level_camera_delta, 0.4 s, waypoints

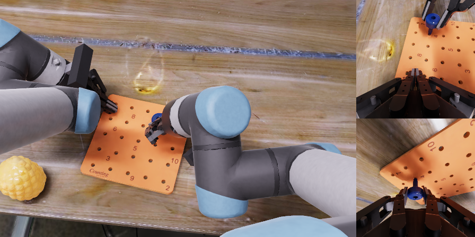R -37 692 363, -37 85 39, -73 -1 -68, 31. L -161 722 417, 58 82 -2, -4 0 -100, 1. Camera 752, 0 88 47, 100 0 0

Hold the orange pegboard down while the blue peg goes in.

R499504500500500500469 L500500500500500500499
